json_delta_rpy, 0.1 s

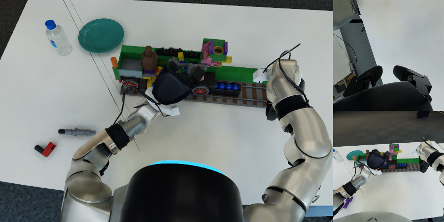R 309 -236 107, -70 7 -71, 68 -20 -70, 21, tips -15 65 132, -15 94 129, -51 38 63. L 377 -1 177, 87 -33 -35, 3 -69 72, 12, tips 3 70 124, 4 89 130, 43 37 57. Camera -4 10 699, 44 6 -90, 14 -99 0

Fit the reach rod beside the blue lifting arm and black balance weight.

{"right": {"grip": 0.29}, "left": {"position": {"x": 0.4, "y": 0.0, "z": -1.0}, "grip": 0.00}}
